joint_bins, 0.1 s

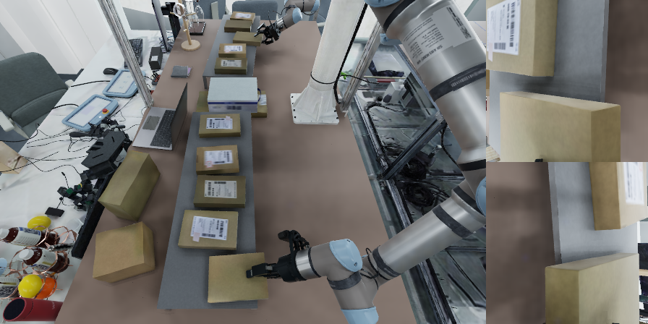R joints -4 -130 117 -52 34 24, 330 -590 120, 80 -14 -58, 57 -10 82, 59. L joints -50 -61 -65 -202 -82 28, 343 933 122, 73 7 -68, -68 -6 -73, 63. Camera 376 1055 918, 2 -58 -81, -100 -3 0

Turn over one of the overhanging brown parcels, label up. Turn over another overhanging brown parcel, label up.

132 122 135 133 130 122 53 103 127 119 140 107 142 63
